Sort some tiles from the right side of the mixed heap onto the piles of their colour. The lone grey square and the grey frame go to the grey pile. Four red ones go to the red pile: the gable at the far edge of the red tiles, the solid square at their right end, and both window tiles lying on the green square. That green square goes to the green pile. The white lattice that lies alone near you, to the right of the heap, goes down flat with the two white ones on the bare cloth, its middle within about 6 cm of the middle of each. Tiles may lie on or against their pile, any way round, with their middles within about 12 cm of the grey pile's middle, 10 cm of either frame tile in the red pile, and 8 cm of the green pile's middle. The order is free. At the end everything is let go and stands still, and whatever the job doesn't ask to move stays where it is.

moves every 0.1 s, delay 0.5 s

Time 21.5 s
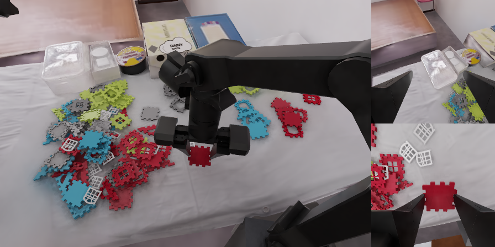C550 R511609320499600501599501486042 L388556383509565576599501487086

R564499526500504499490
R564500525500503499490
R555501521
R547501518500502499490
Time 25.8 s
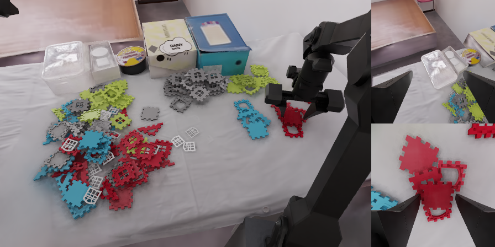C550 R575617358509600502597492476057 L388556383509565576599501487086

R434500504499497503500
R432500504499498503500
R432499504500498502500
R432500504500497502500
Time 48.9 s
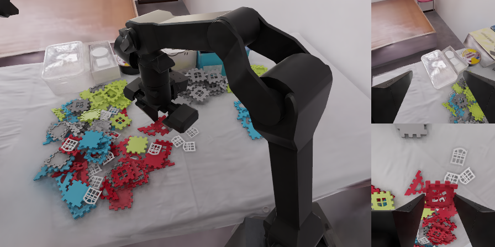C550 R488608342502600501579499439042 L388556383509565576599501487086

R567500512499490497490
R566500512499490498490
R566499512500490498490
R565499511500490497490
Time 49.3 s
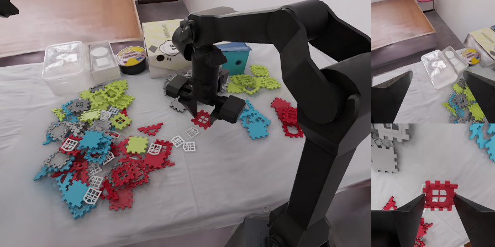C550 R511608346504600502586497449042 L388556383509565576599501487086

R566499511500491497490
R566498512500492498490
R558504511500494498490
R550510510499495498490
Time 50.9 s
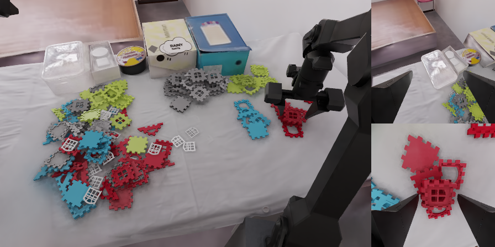C550 R574617358509600502597491476058 L388556383509565576599501487086

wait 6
R500493499
R500486500
R491479497
R482475495500499501500
R463484491
R448494488500498502500
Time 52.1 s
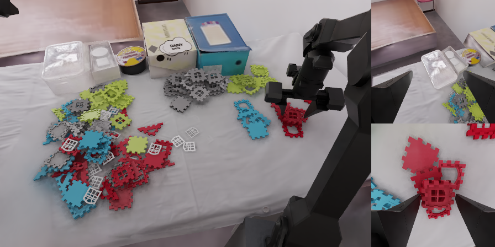C550 R574617358509600502597491476057 L388556383509565576599501487086

R436501485500498502500
R433501485500498502500
R431501485500497502500
R430501485500497503500
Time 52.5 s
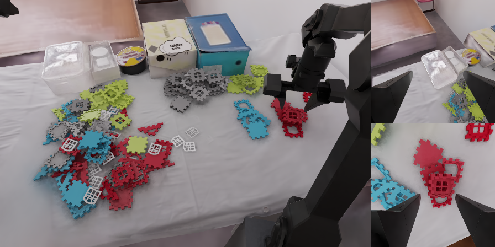C550 R568608356509600502597492477057 L388556383509565576599501487086

R431501485500498503500
R431500484499497502500
R431500484499497502500
R430500485499497502500
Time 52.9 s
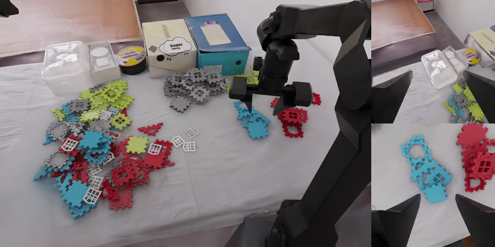C550 R541608350507600503598494480057 L388556383509565576599501487086

R431499485500498502500
R431499484500498502500
R431499485
R432499485499498501500
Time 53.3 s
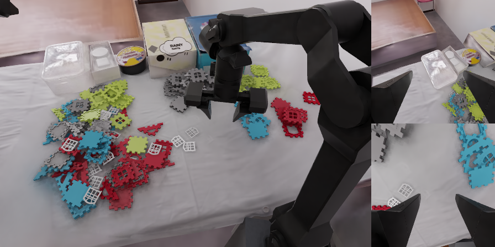C550 R513608344504600502599496485057 L388556383509565576599501487086

R440503487
R448507488500498501500
R470512494
R486514497
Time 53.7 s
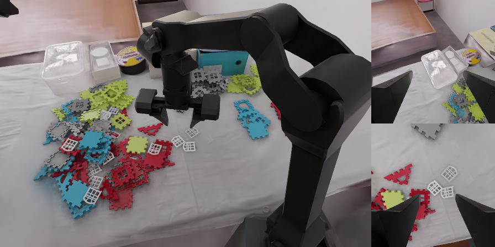C550 R489608339502600502599498488057 L388556383509565576599501487086

R497510500
R500504500
R501500500
hold
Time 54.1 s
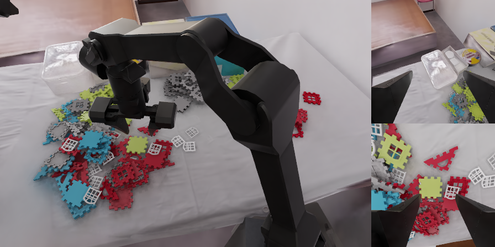C550 R465611333501600502600500490057 L388556383509565576599501487086

hold
hold
hold
hold
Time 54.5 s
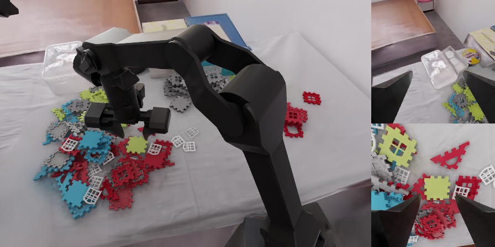C550 R464613333501600502600499490057 L388556383509565576599501487086

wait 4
R499506501499501501500
R500512501498502501500
R500518501
R500521501
R500517500
R500510500
R500505500
R500502499
R500500499500501500477
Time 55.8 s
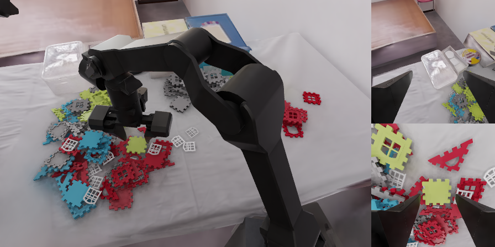C550 R464619333500600500599500488057 L388556383509565576599501487086

R500500500500501500477
R500500500500500500487
R500499500500500500492
R500499499500500500492
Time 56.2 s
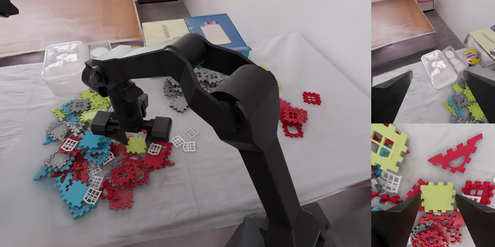C550 R464622334500600500599500488057 L388556383509565576599501487086

R500500500500500500492
R500497500
R501493500
R500483500
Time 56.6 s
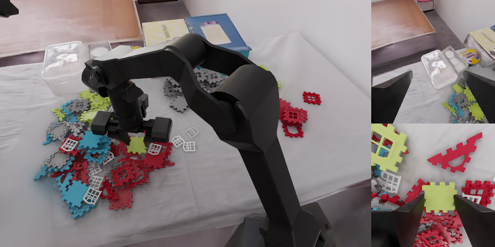C550 R464622333500600500599500487043 L388556383509565576599501487086

R500478500
R501481500
R501487500
R500494500
R500497501
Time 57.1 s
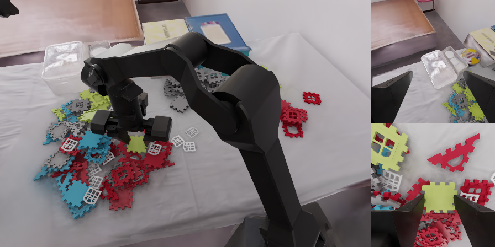C550 R464619333500600500599500487043 L388556383509565576599501487086

hold
hold
hold
R503495501
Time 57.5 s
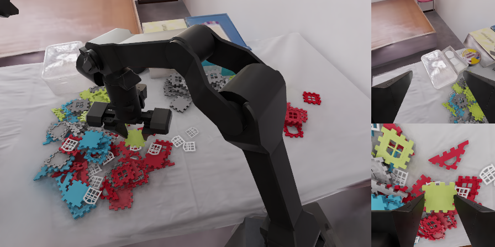C550 R465613333500600500599500487043 L388556383509565576599501487086

R506490503
R518482509
R528478514
R544485521
R555494527500499499490
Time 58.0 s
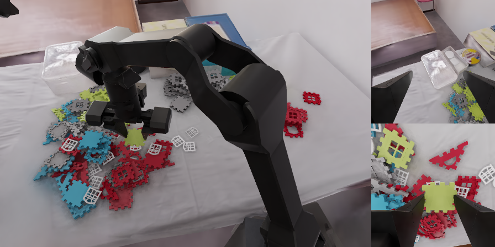C550 R465613333500600500599500487043 L388556383509565576599501487086

R561501530
R561500530
R560500530501499500490
R560500530
